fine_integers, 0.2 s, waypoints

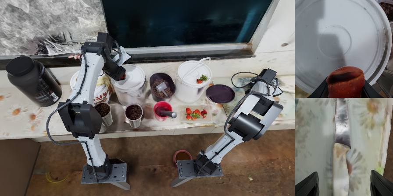R 295 -583 104, 11 -57 -81, -98 -21 1, 58. L 402 131 235, 28 -28 -92, -71 -71 0, 31. Camera -119 21 836, 54 -2 -84, -5 -100 -1
29450,-58261,10362,20757,-16798,6585,5803,40232,13090,23518,27074,-11170,5638,3068

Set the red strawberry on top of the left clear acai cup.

29121,-56591,12051,20838,-16807,6547,5840,38339,14520,23224,27090,-11125,5710,2946
